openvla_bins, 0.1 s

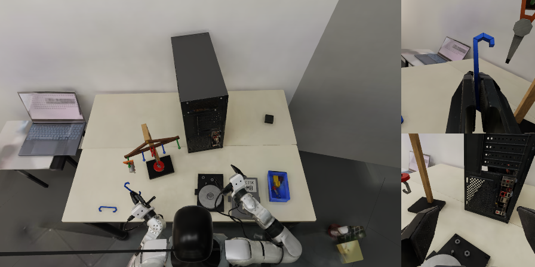R 96 162 978, -52 -65 56, 85 -47 24, 81. L -282 252 992, -67 -68 30, 73 -68 8, 4. Camera 1147, -3 -53 -85

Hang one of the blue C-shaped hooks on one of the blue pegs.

142 131 132 126 129 130 255 135 121 124 135 124 134 0
